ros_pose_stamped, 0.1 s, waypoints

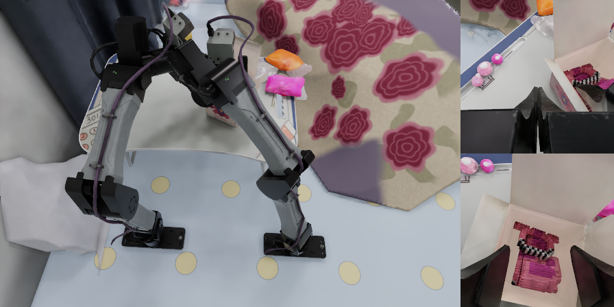R 344 6 107, 86 -23 -45, -18 -97 16, 73. L 386 94 128, 63 -73 -26, -75 -66 0, 0. Camera -171 -14 638, 49 1 -87, 5 -100 2
right_pose: {position: {x: 0.3437, y: 0.0064, z: 0.1067}, orientation: {x: 0.852, y: -0.036, z: 0.510, w: 0.113}}
right_gripper: {position: 0.0727}
left_pose: {position: {x: 0.3856, y: 0.0937, z: 0.1285}, orientation: {x: 0.723, y: -0.330, z: 0.553, w: 0.250}}
left_gripper: {position: 0.0000}

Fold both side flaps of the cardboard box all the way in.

right_pose: {position: {x: 0.3431, y: 0.0051, z: 0.1092}, orientation: {x: 0.849, y: -0.039, z: 0.516, w: 0.105}}
right_gripper: {position: 0.0702}
left_pose: {position: {x: 0.3861, y: 0.0937, z: 0.1278}, orientation: {x: 0.723, y: -0.329, z: 0.553, w: 0.251}}
